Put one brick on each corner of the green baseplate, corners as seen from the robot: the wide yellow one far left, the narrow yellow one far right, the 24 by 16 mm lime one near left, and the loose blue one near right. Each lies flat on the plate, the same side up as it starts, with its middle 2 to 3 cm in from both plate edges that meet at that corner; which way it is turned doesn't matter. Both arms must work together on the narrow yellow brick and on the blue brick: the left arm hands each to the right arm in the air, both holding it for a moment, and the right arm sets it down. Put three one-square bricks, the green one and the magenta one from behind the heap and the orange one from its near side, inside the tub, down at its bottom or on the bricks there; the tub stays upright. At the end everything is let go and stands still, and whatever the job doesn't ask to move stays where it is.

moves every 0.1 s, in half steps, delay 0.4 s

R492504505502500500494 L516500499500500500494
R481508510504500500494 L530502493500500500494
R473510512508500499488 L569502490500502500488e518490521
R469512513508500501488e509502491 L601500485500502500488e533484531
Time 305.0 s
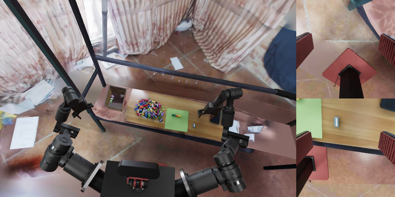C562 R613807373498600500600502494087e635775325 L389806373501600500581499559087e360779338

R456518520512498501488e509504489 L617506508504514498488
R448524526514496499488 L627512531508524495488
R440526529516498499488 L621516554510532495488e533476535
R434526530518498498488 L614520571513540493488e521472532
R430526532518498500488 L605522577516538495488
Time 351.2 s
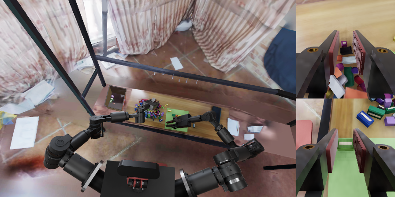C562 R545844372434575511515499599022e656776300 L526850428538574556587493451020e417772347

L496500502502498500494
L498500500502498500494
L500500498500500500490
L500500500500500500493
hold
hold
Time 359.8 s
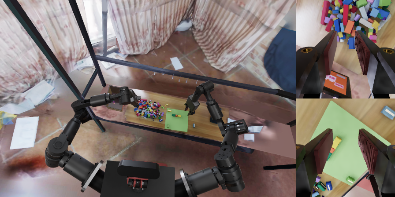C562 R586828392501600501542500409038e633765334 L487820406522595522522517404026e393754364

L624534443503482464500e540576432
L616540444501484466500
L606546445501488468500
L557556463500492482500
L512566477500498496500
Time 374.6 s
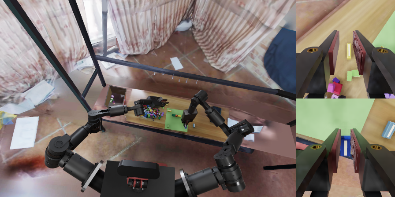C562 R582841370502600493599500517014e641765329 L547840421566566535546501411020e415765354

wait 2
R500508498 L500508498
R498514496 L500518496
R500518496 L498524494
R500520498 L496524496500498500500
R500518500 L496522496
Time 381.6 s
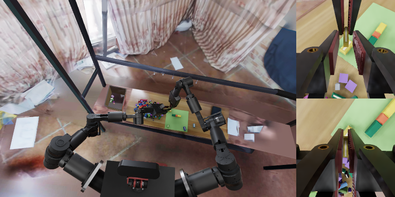C562 R555839408499600500547500412006e600763343 L550836404566566535547501411020e411771351

R523500512 L477478488
R554498503500490500500 L445468485495502510500
R582494495500480500500 L414462483490504521500
R609494485500474500500 L415466493488506523500
R623492478500466500500 L426478498488506523500
R615506478500470498500 L454486502491502515500
R601520479500474498500 L478490502497500508500
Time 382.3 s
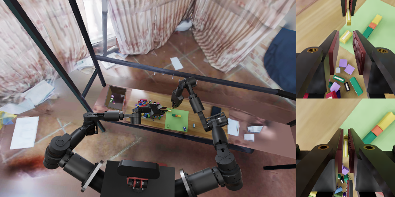C562 R562838408499600500553500415006e605763342 L541833400562571532545501411020e406769353

R559536487500486500500 L492496501
R522548496
R504536498e489520489
R500520498e488514495
R498510498
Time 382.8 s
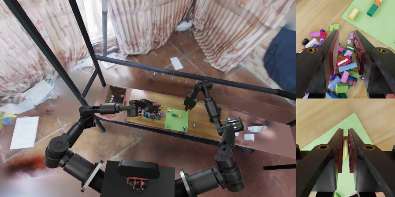C562 R590841403500600499574500433006e627766336 L528828400552582525542501409020e402760360

hold
hold
hold
hold
R504506502
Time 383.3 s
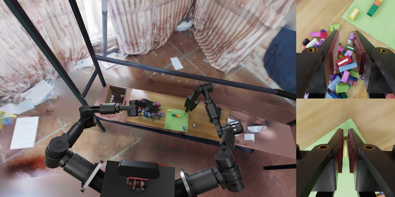C562 R590846403499600499574500433006e627769334 L528828400552582525542501409020e402760360

R506512503
R506518501
R504522502
R502520500
R500516500
R500508500
hold
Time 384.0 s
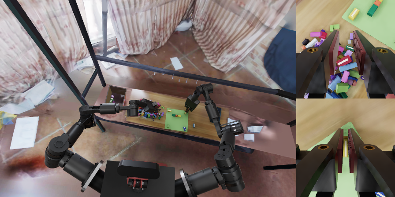C562 R591849404499600500574501433006e627769333 L528828400552582525542501409020e402760360

hold
hold
R500500498500500500517
R500500500500500500517
R500500500500500500512
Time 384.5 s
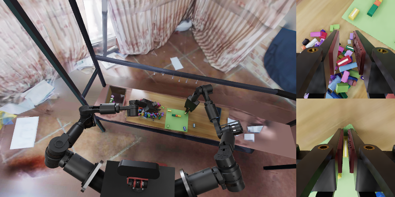C562 R591851404499600500574501433006e627770333 L528828400552582525542501409020e402760360

hold
hold
hold
hold
R500484500
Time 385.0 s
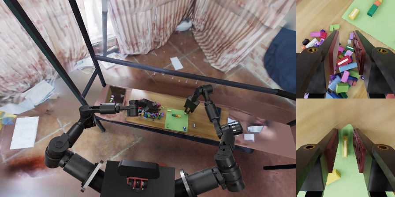C562 R591852404499600499574500433021e627770333 L528828400552582525542501409020e402760360

R500466500
R521446490
R543428484
R580436473
R607450461
R595464466
R568474476
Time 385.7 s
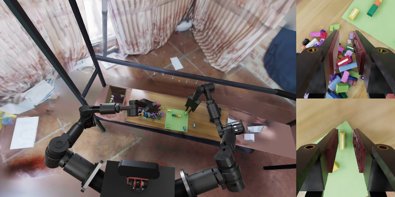C562 R595841402499600499574501433021e632768332 L528828400552582525542501409020e402760360

R539486485e521500486
R523494492e507502493
R508498497
hold
hold
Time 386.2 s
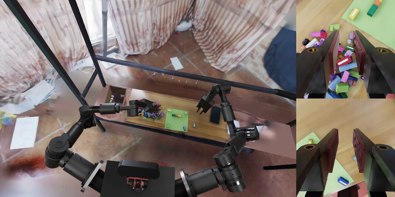C562 R613832395499600500574501433021e646764326 L528828400552582525542501409020e402760360

hold
hold
hold
hold
hold
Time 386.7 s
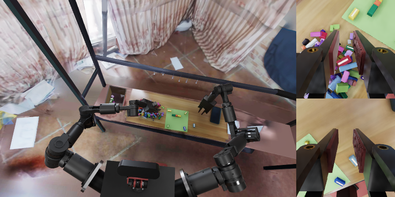C562 R615832394499600500574501433021e647765325 L528828400552582525542501409020e402760360

hold
hold
hold
hold
hold
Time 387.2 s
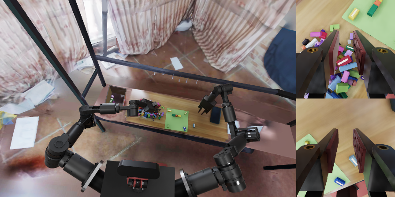C562 R615832394499600500574501433021e647765325 L528828400552582525542501409020e402760360

hold
hold
hold
hold
hold
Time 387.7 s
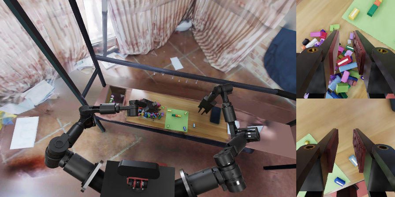C562 R615832394499600500574501433021e647765325 L528828400552582525542501409020e402760360

done
